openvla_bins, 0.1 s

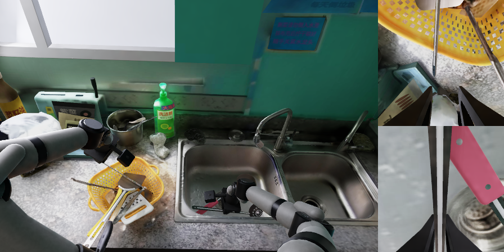R 154 357 1070, -17 76 63, 0 -64 77, 11. L -302 108 874, -30 55 77, -39 67 -63, 29. Camera 978, 3 -76 -65

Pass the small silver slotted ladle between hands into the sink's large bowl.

128 128 128 128 128 128 0 128 128 128 128 128 128 85
